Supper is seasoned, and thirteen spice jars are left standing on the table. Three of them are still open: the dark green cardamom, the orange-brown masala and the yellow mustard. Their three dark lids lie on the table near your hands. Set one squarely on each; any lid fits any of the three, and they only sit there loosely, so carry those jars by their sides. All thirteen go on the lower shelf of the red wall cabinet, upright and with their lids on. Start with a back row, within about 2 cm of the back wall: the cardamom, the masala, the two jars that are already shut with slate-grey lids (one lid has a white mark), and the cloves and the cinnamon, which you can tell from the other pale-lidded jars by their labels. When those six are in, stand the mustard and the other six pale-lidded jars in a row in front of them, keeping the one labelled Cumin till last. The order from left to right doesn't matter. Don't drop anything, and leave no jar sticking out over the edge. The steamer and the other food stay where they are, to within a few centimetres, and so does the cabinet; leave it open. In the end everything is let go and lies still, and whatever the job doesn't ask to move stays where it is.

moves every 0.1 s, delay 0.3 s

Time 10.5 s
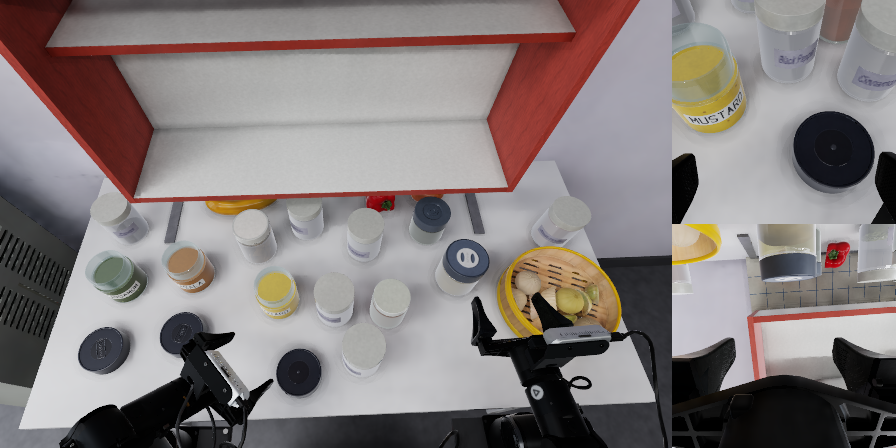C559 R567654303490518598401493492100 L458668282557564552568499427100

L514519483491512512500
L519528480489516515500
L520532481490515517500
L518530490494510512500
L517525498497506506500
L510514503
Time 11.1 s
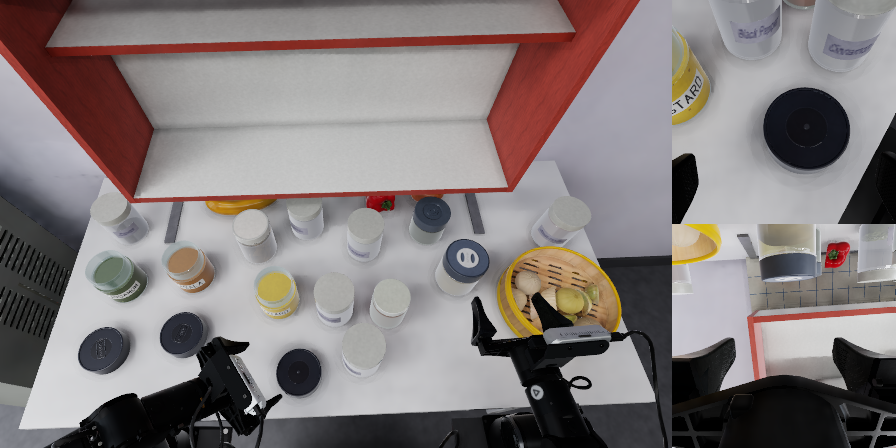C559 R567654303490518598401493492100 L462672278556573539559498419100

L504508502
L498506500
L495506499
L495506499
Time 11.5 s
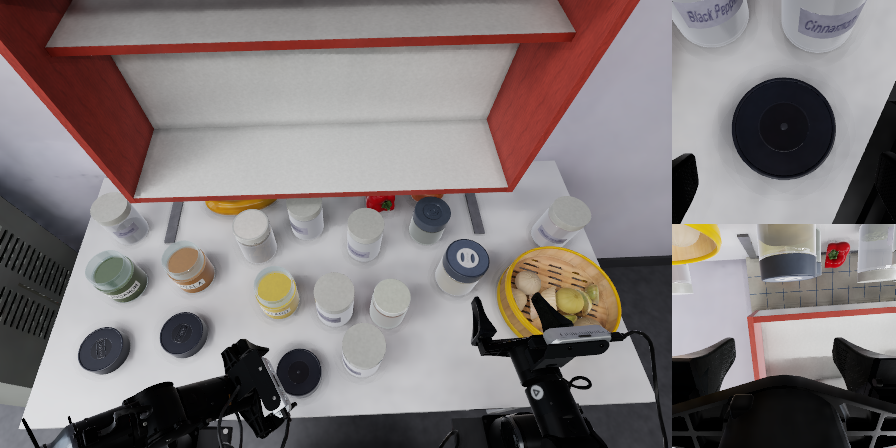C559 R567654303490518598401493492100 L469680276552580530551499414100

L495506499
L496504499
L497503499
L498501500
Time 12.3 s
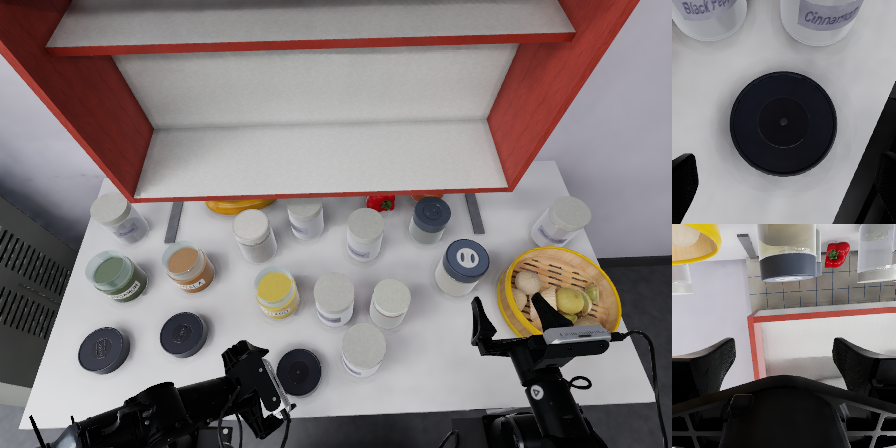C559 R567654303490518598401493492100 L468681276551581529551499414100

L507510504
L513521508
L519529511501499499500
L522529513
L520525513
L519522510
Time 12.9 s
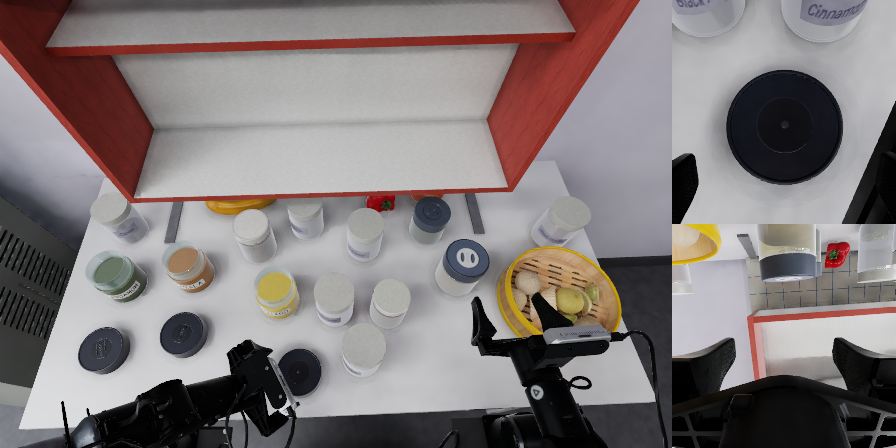C559 R567654303490518598401493492100 L470686277550582529551499414100

L515516506
L511512504
L507506503
L505502502
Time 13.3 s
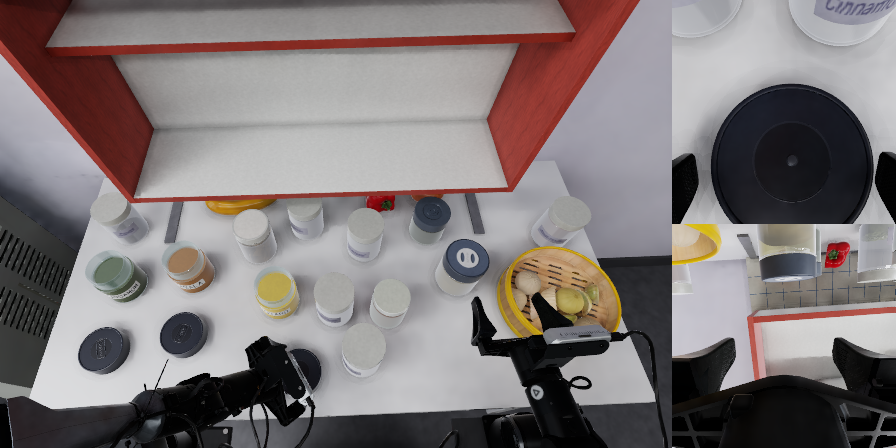C559 R567654303490518598401493492100 L475695281549582530552500415100

L504500501500500499493
L503499501500500499493
L503499501
L503499501
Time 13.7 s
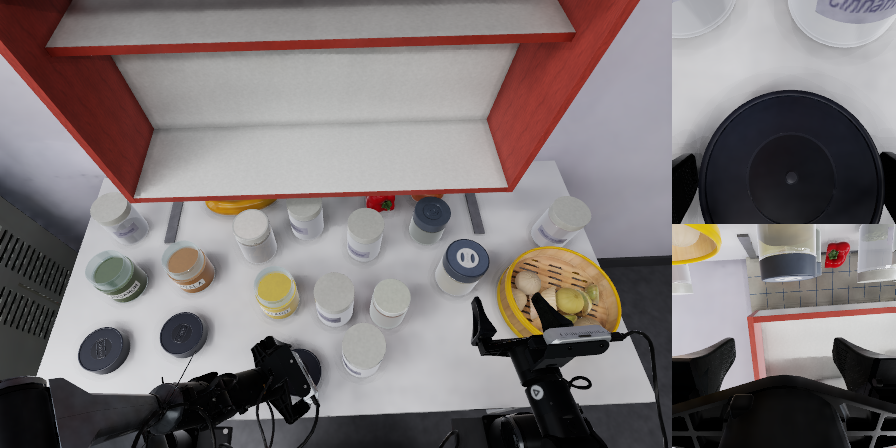C559 R567654303490518598401493492100 L477698282549582530552500415098

L503499501
L502499501
L502499501500500500460
L501499500500500500460
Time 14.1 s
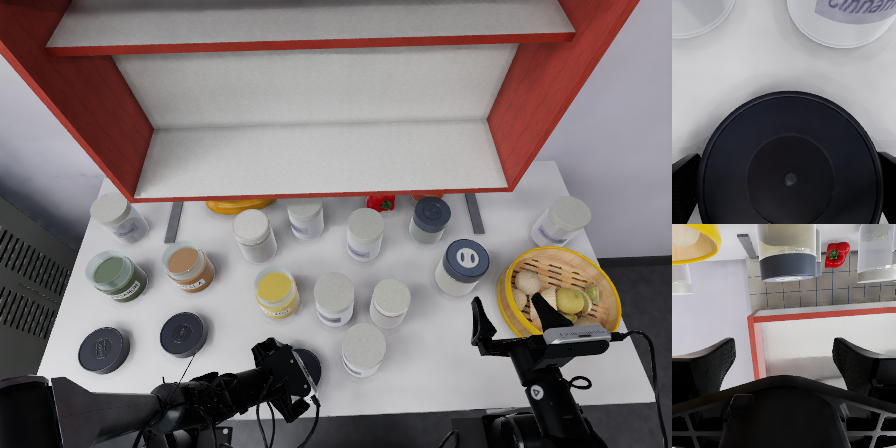C559 R567654303490518598401493492100 L477698282550582530552499415094

L500500500500500500460
L499501499500500501460
L499500499500500501460
L499493500
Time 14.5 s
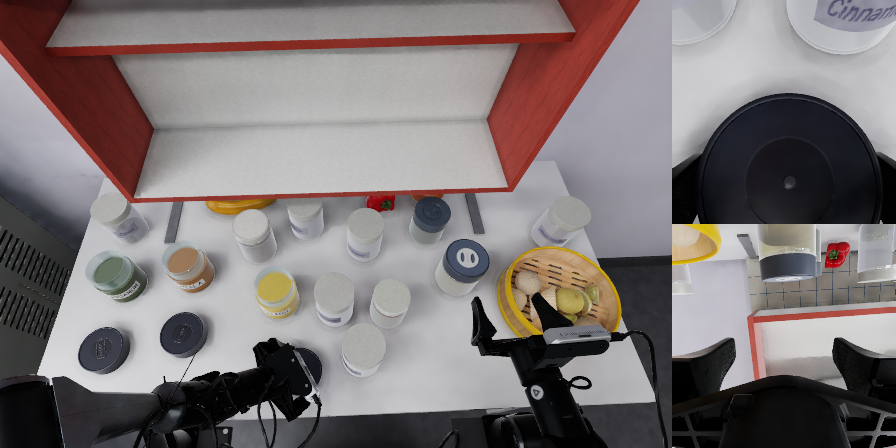C559 R567654303490518598401493492100 L478697282550581530552499415088

L499485500
L496467505503500498490
L493453510506499497490
L487441521509495495490
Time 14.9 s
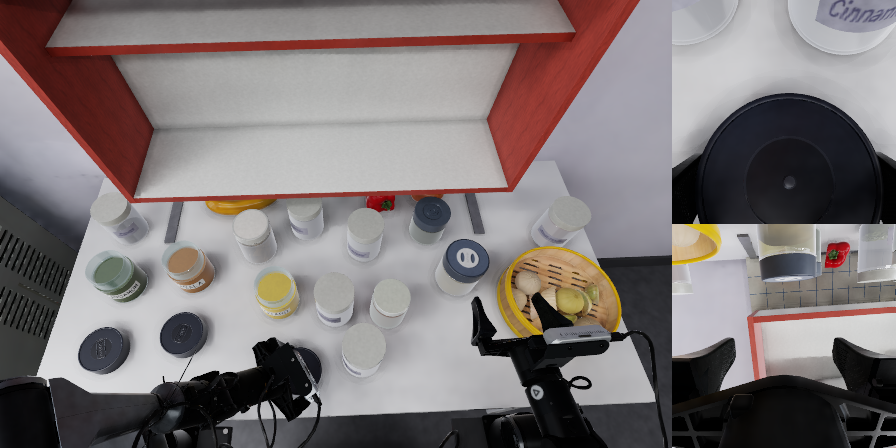C559 R567654303490518598401493492100 L478696282550581530552499415088

L483435529510492495490
L478438538510487494490
L477443543508484493490
L475455551507478490490
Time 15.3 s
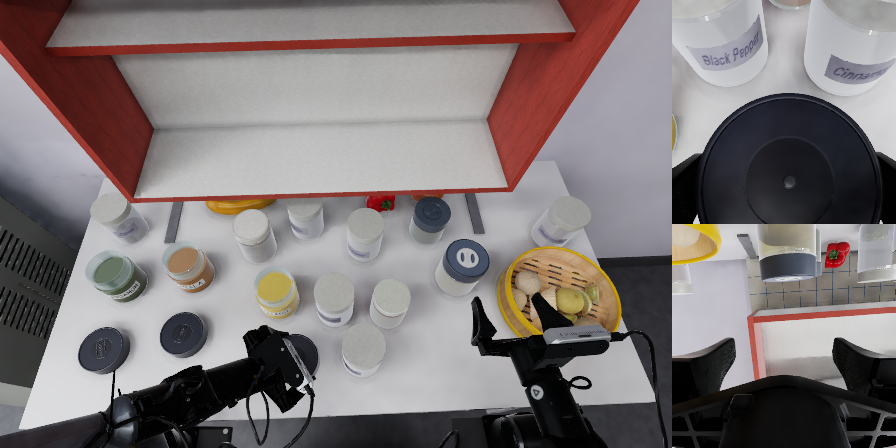C559 R567654303490518598401493492100 L477683286553577536555501416088

L475463557507475488490
L479481551508475487490
L484493545509478486490
L490508530507484489490
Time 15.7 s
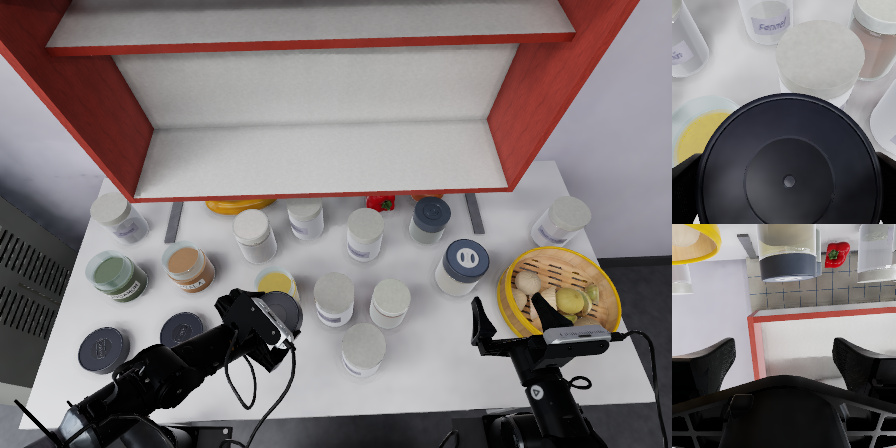C559 R567654303490518598401493492100 L469665300550568553569506428088

L493519517504489492490
L495516508502494495490
L498507503501498498490
hold
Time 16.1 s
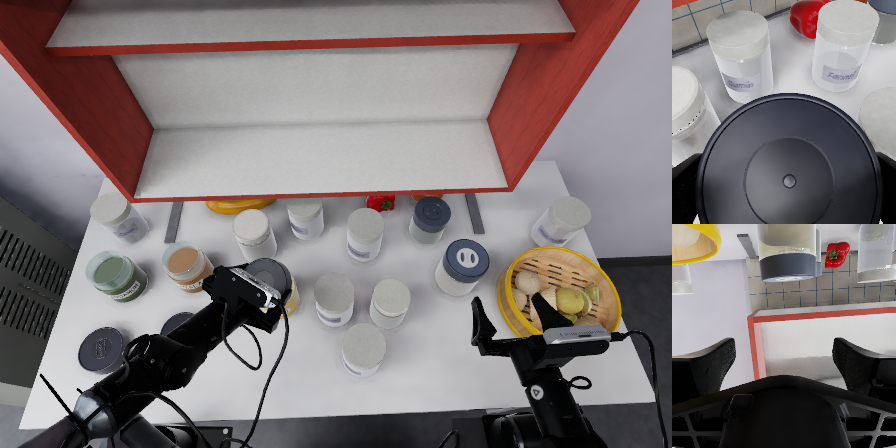C559 R567654303490518598401493492100 L463662316542556571586501448088

hold
L499502500
L499501500
hold
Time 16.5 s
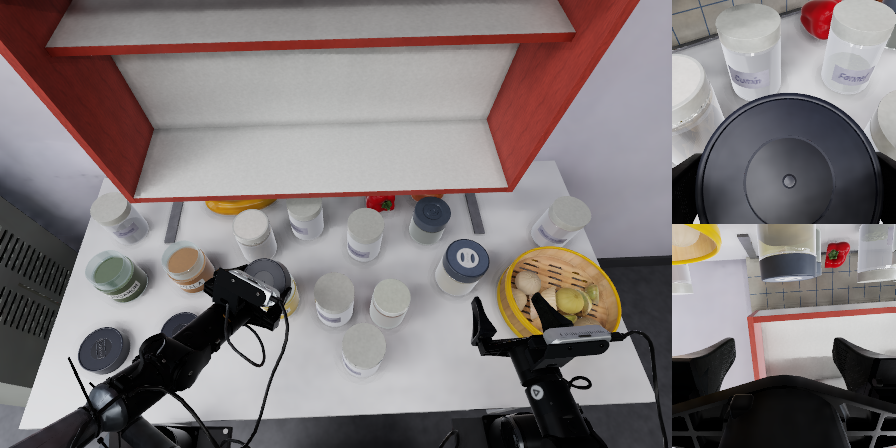C559 R567654303490518598401493492100 L463665317541554573587499451088

hold
L499507500
L498513500501499500490
L499516500
L500516500
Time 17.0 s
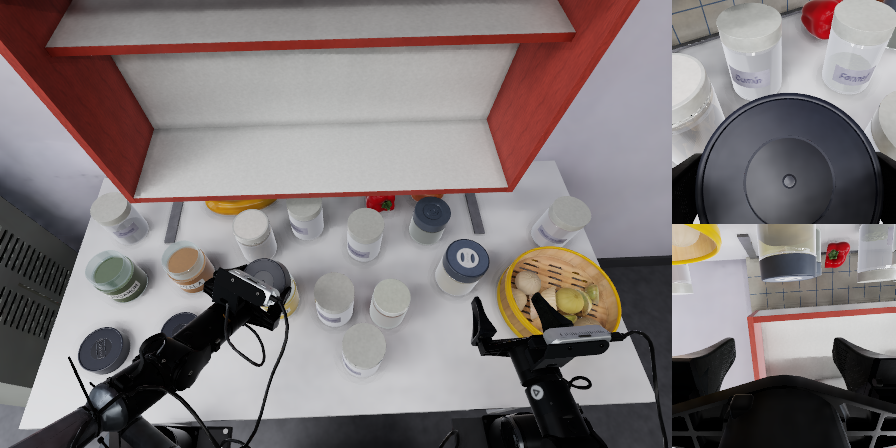C559 R567654303490518598401493492100 L462665317541554573587499451088

L502510503
L504505504
L505501505499501499490
L506500506499501500490
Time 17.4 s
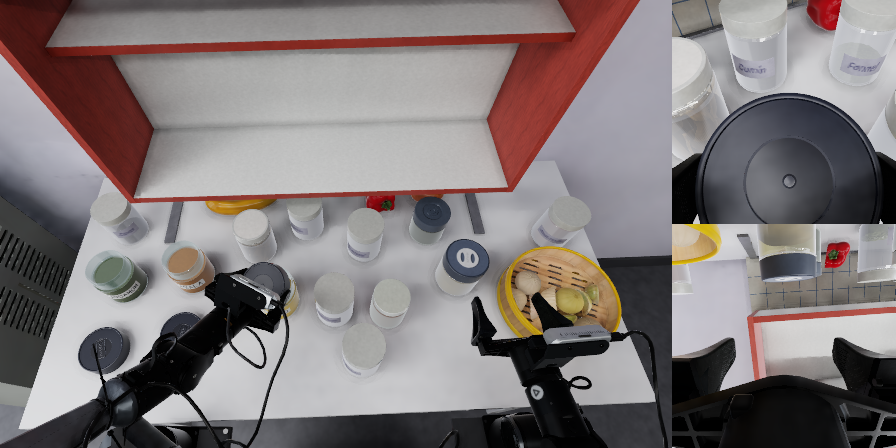C559 R567654303490518598401493492100 L461670317540554574588500453088

L507502507492501504490
L506506508486500508490
L504512505479500512490
L503517503476500514490
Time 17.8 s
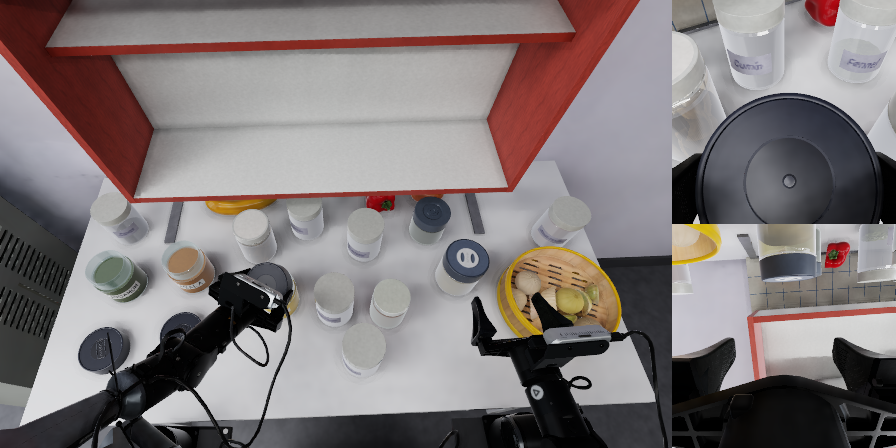C559 R567654303490518598401493492100 L463671319540555573588500452088

L501517500479500512490
L500516499484500510490
L499512498491500506490
L499508498495500503490
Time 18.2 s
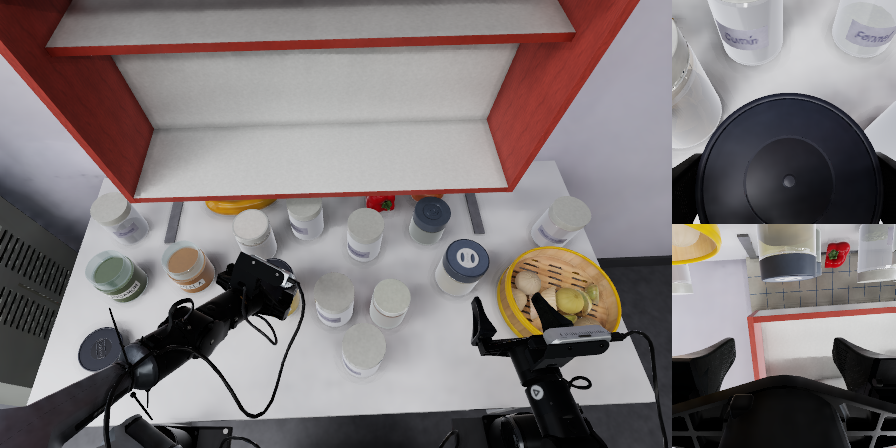C559 R567654303490518598401493492100 L464674321535570562588499452088

L500503499
hold
hold
hold
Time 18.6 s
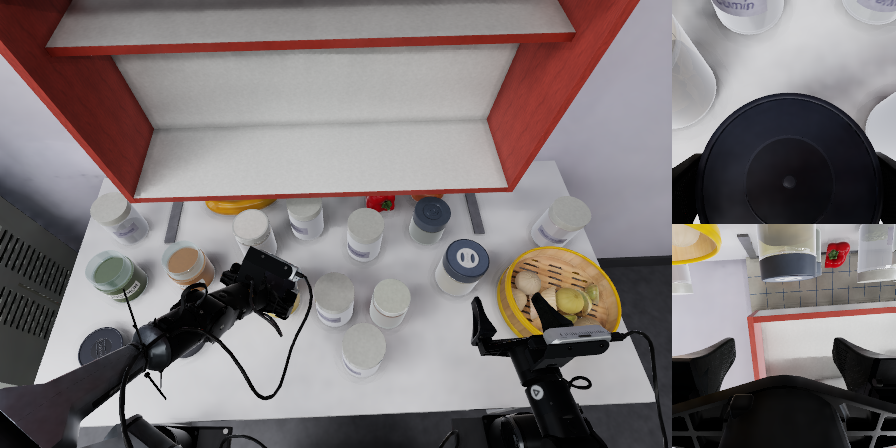C559 R567654303490518598401493492100 L464679321529580552588499452088

hold
hold
hold
hold
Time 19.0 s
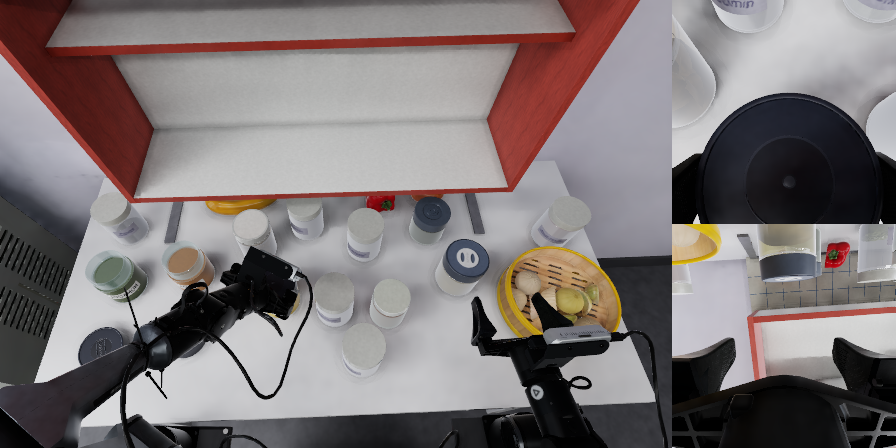C559 R567654303490518598401493492100 L464679321529581552588499452088

hold
hold
L500500499500500500514
L500500499500500500512
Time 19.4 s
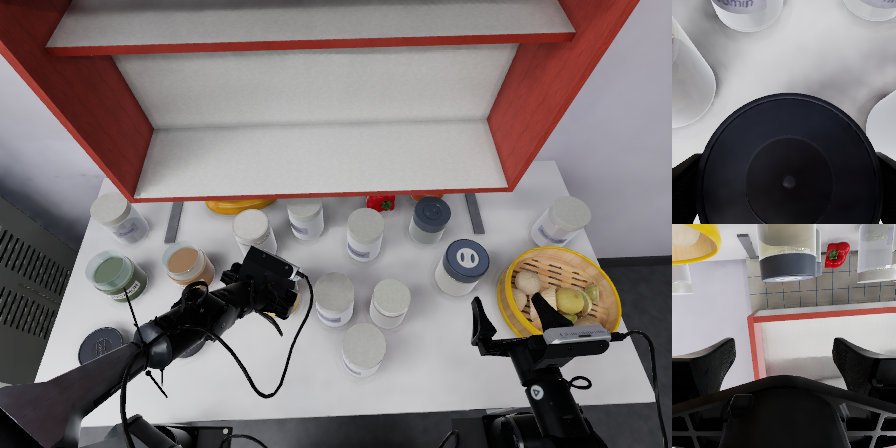C559 R567654303490518598401493492100 L464679321528581551588500452088

L500500499500500500511
hold
hold
hold
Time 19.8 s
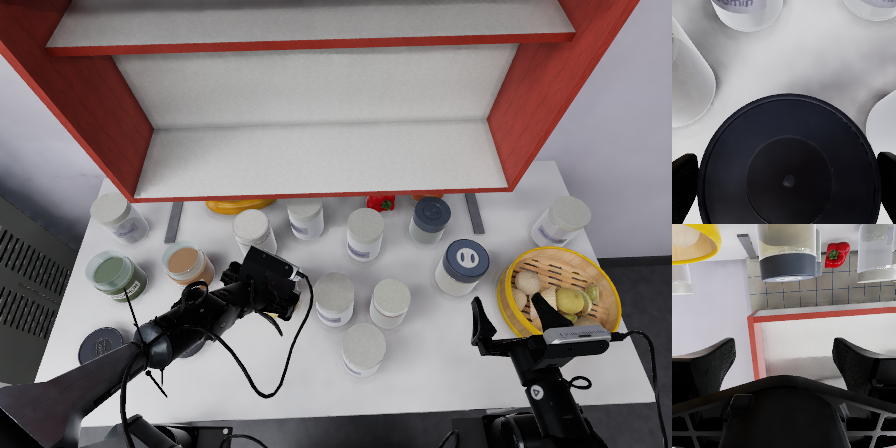C559 R567654303490518598401493492100 L464679320528581551588500452098

L496490493
L492480487
L485473482499498500500
L479472479497496501500
L464475478493490501500
L451477477490483502500
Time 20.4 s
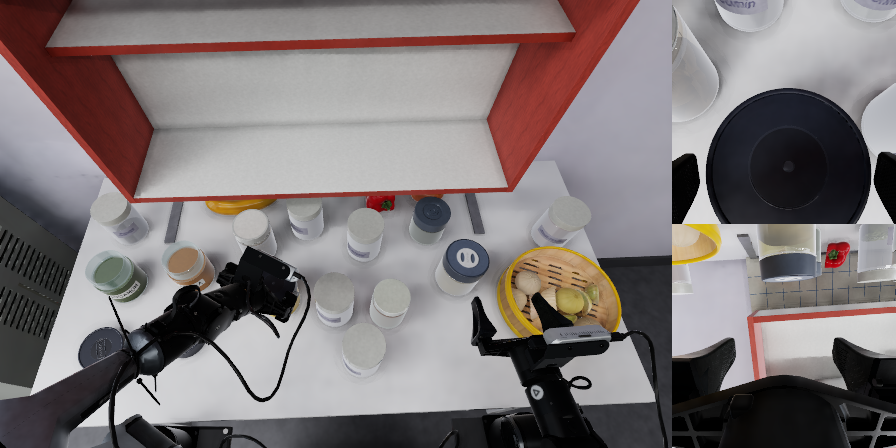C559 R567654303490518598401493492100 L463675318528581551588499452098

L437485477487476503500
L430491477484470503500
L426501479484466502500
L426506480485464502500
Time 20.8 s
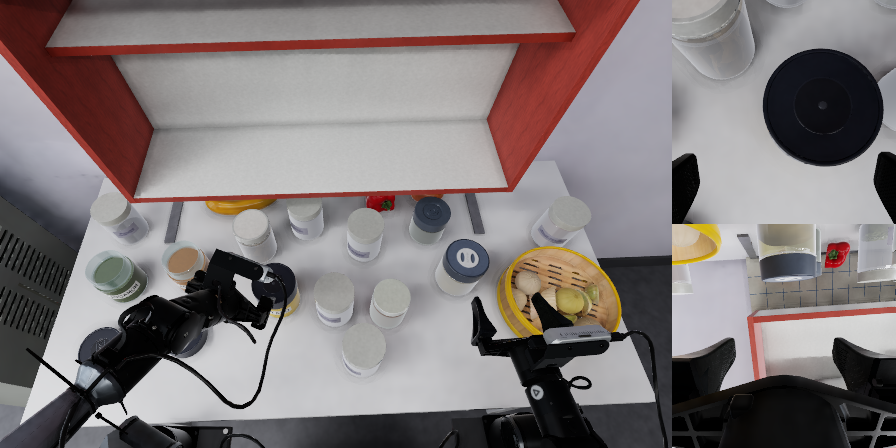C559 R567654303490518598401493492100 L450667311520585548593498464098

L439515484489469501500
L450522487491474500500
L468533492494483500500
L480540495496489500500
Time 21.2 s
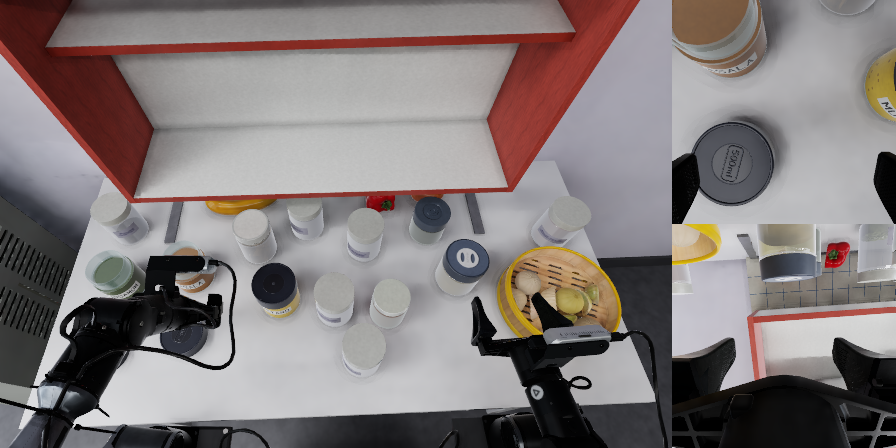C559 R567654303490518598401493492100 L426667304501593537600498502098

L492530499499495500500
L496515501
L498505502
L499503501
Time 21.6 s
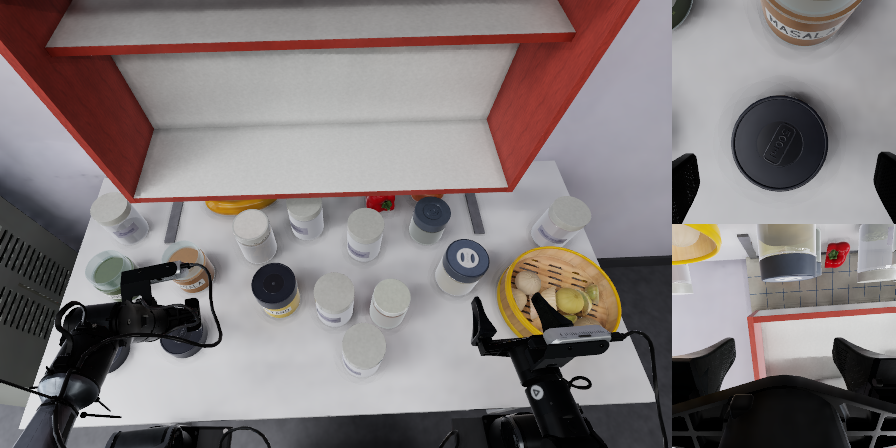C559 R567654303490518598401493492100 L416675300495595530598499520098

L499503500
L499503500
L499503500
L500502500
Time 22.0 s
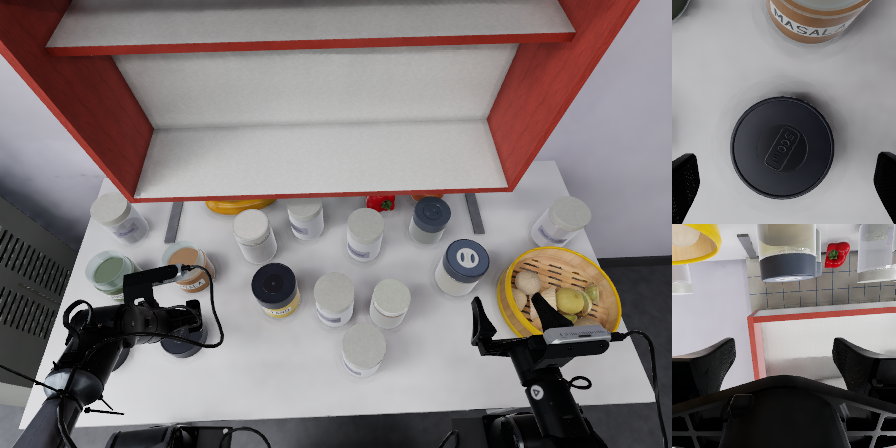C559 R567654303490518598401493492100 L415678301494595529597499522098

hold
hold
hold
L500518500
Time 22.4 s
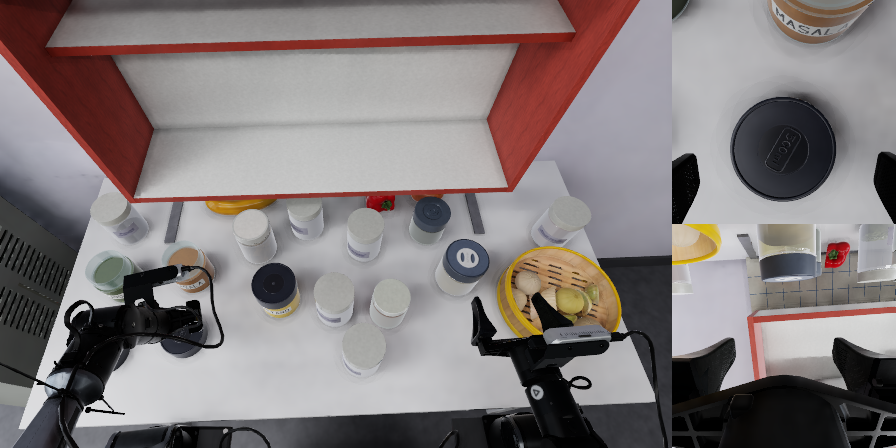C559 R567654303490518598401493492100 L415679301494595530597499523098

L499535500
L499544501
L499544502
L499533504
L500523505
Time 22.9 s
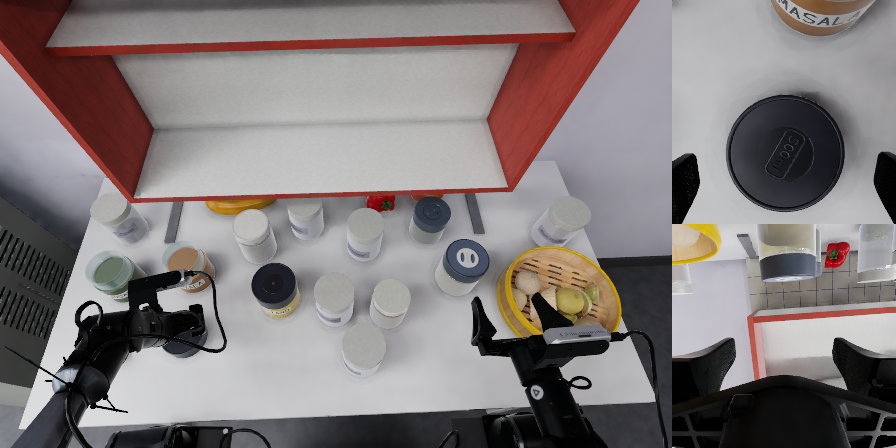C559 R567654303490518598401493492100 L415686300494596529597499523098

L501512504
L501505502
L502501501
hold
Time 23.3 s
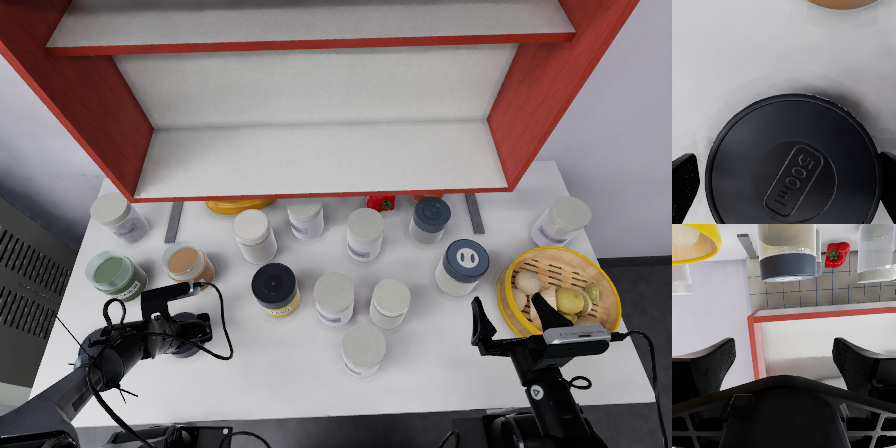C559 R567654303490518598401493492100 L414697300493596529597500524098

hold
L502500500500501500494
L501500500500501500494
hold
hold
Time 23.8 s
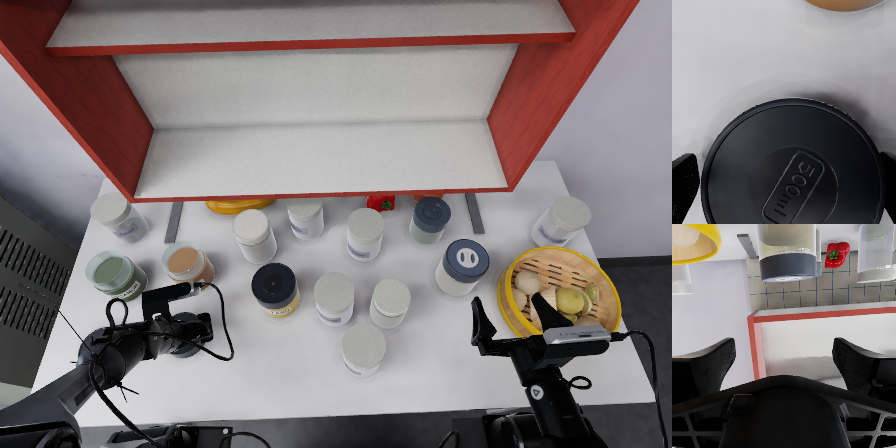C559 R567654303490518598401493492100 L414698301493595529597500524097

hold
hold
L500500500500500500460
L500500500500500500460
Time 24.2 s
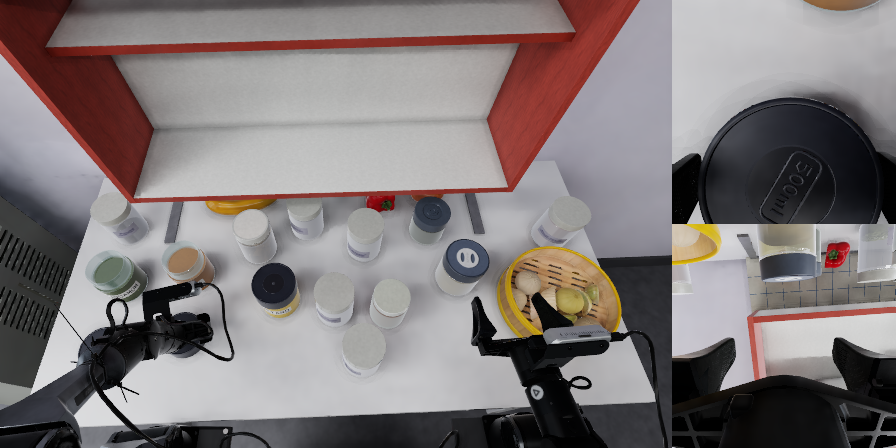C559 R567654303490518598401493492100 L414698301493595529597500523093

L500500500500500500460
L500500500500500500460
L500500500500500500460
L500488500
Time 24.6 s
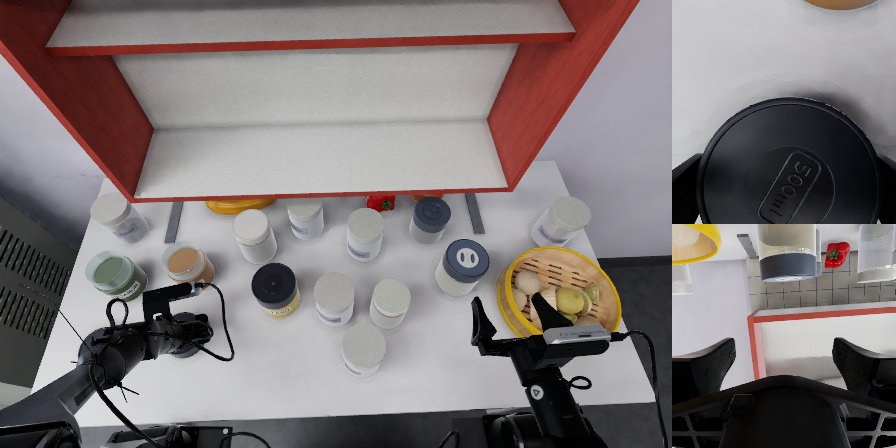C559 R567654303490518598401493492100 L414698300493595529597500523086

L500476501502500500490
L500452506506501501490
L500432512511502501490
L500424522513503502490
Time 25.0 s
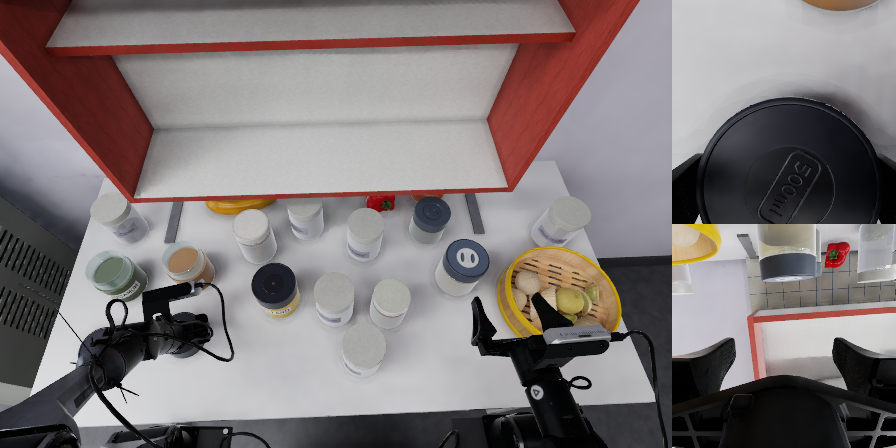C559 R567654303490518598401493492100 L414697301493595530597499523086

L500425528513505502490
L500437540513505502490
L500446550513506503490
L500465554514506503490
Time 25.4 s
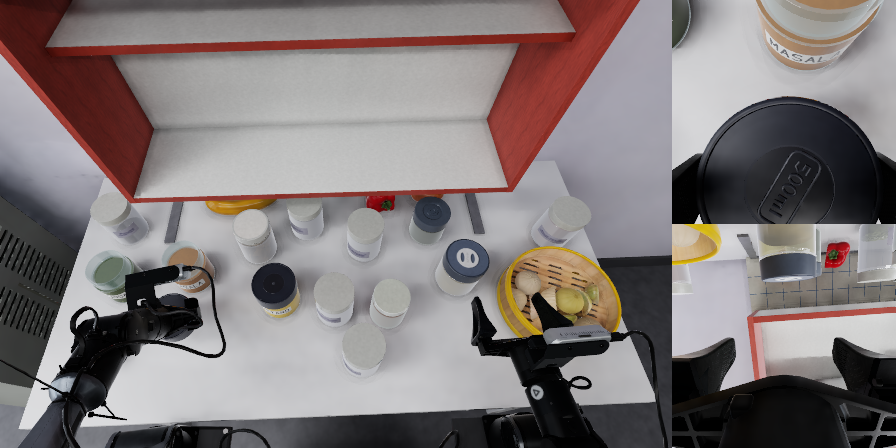C559 R567654303490518598401493492100 L415677306493591541598498520086

L500481555515506503490
L500501542513504502490
L500511531512502501490
L500509517507501501490
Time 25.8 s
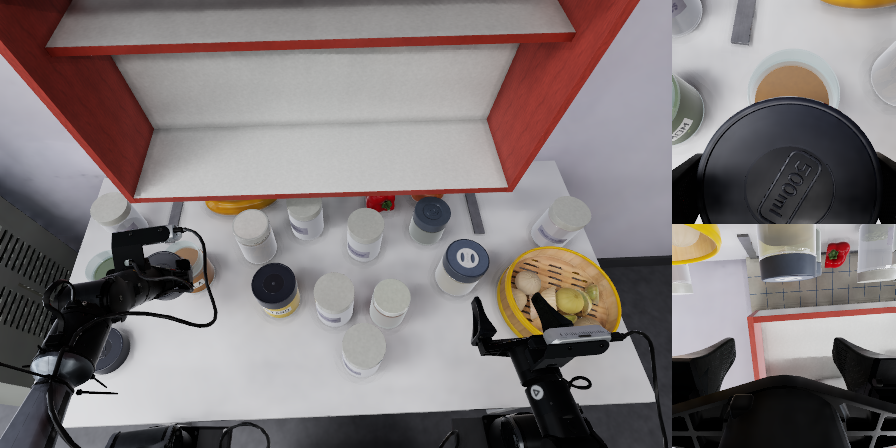C559 R567654303490518598401493492100 L414663321494584554599499513086

L500505508504501501490
L500499504
L500498502
L500498501
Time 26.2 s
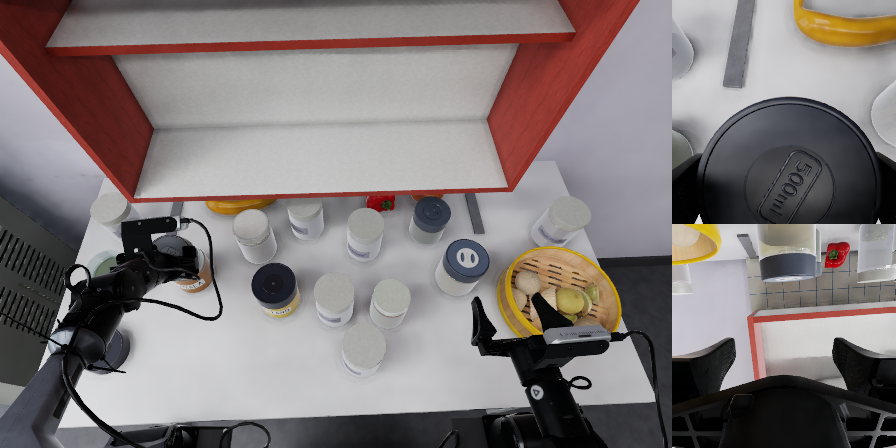C559 R567654303490518598401493492100 L414666330494578562599499510086

hold
hold
hold
L501504501
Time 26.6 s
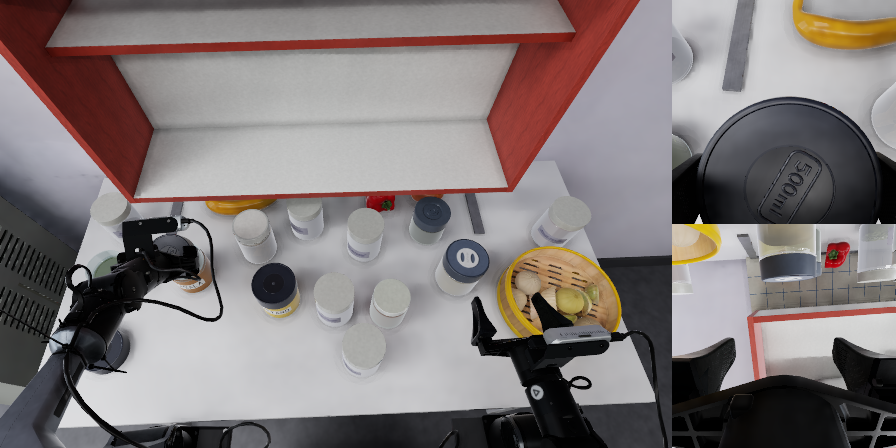C559 R567654303490518598401493492100 L414666331494577563600500510086

L501509501
L501514501
L501516501
L500512503
L500506506
L500503508499500500490
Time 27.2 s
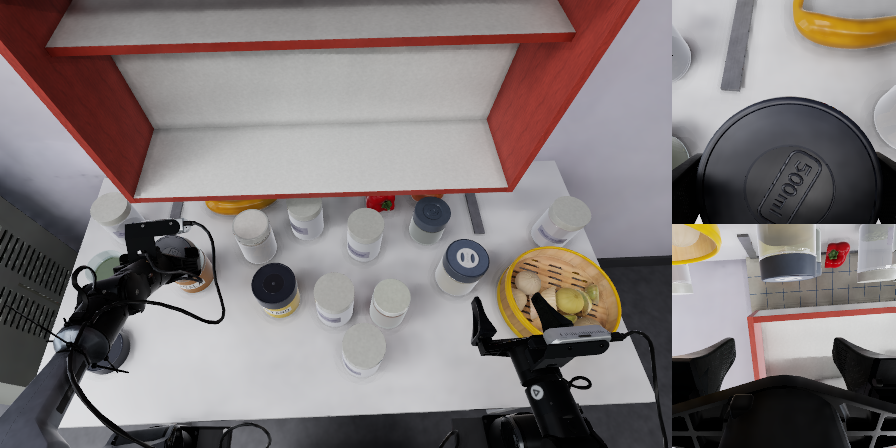C559 R567654303490518598401493492100 L414668331494577564599500510086

L500502509498500500490
L500503510491500499490
L500505509484500499490
L500511505476500498490
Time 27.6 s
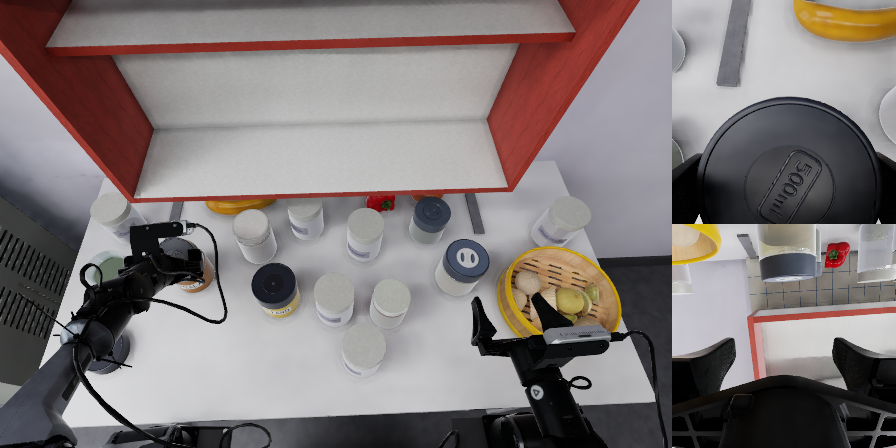C559 R567654303490518598401493492100 L414672332494578563600500510086

L499515502473500498490
L499516500477500499490
L499514498481499499490
L498510497489499500490
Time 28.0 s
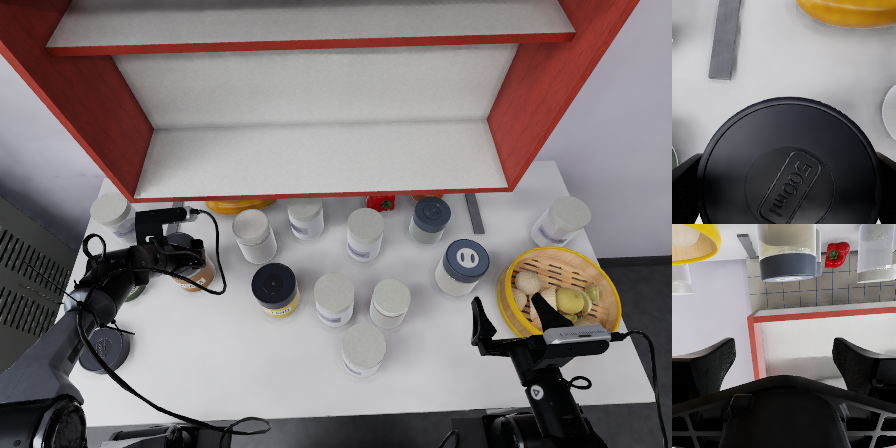C559 R567654303490518598401493492100 L414674335496587549600499510086

L499507497494499500490
L499503497497500501490
L499501498
L499500498
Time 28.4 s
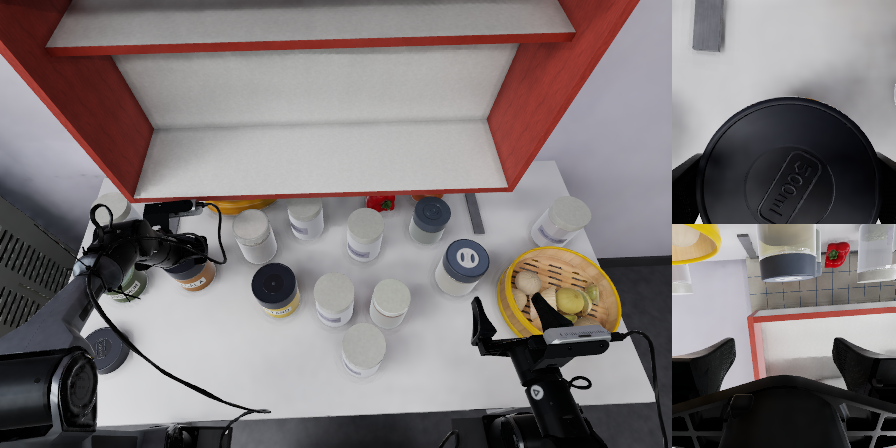C559 R567654303490518598401493492100 L414679335498595533599498510086

L499500498
L499500498
L499500498
hold
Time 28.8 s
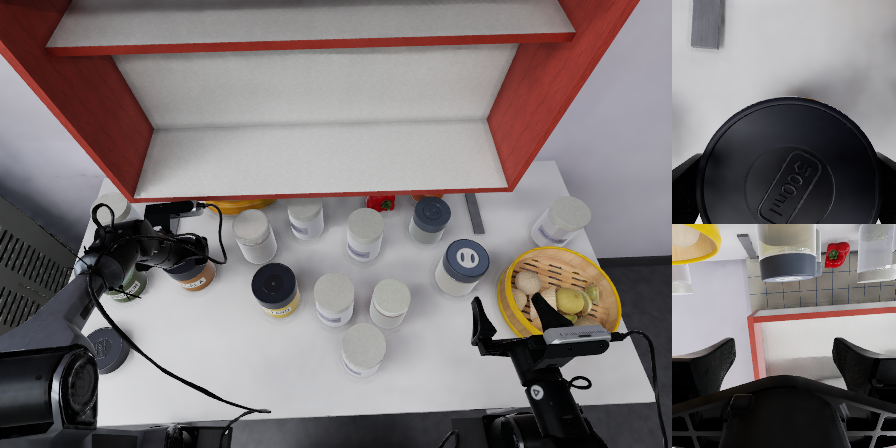C559 R567654303490518598401493492100 L414679335498595532599499510086

hold
hold
hold
hold
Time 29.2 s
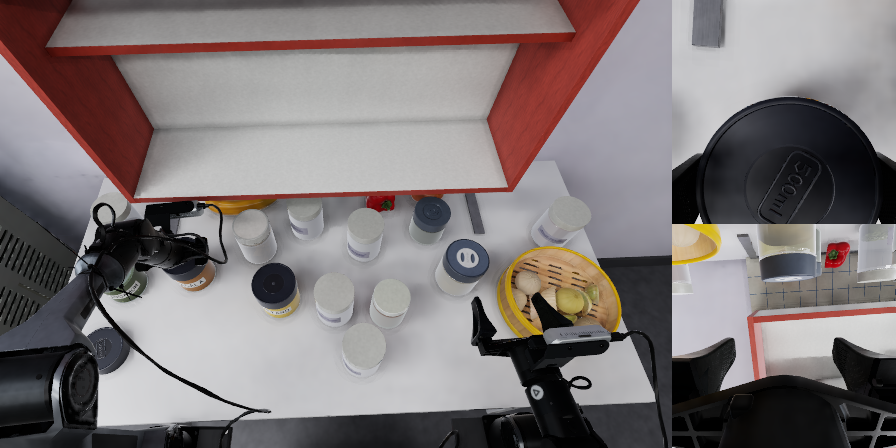C559 R567654303490518598401493492100 L414679335497595531599499510086

L500500500500500500514
L500500500500500500514
L500500500500500500512
hold
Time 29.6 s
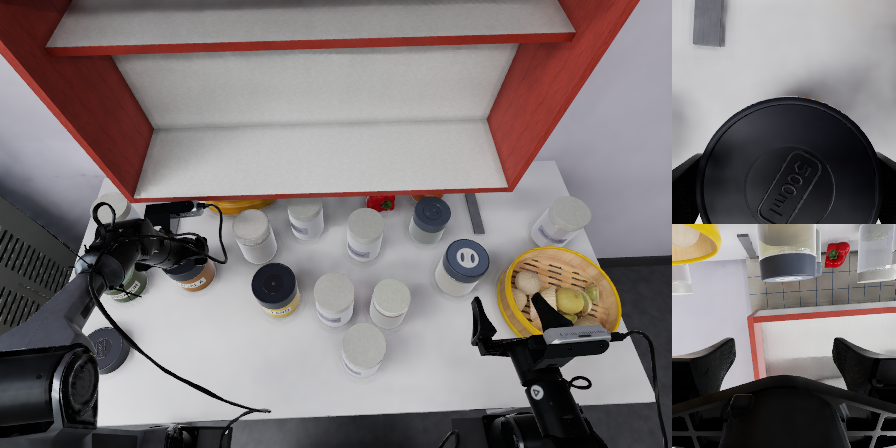C559 R567654303490518598401493492100 L414679335497595531599500510087

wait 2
L500487497
L500475492
L496465485499497499500
L492462479499494499500
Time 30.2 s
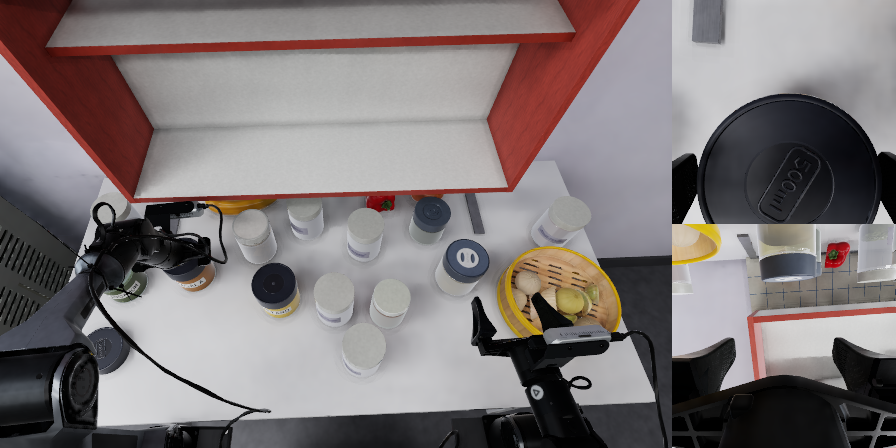C559 R567654303490518598401493492100 L414679335497595530599500510098

L477467466496484497500
L464473454494474495500
L451483444492464494500
L445492438491458494500
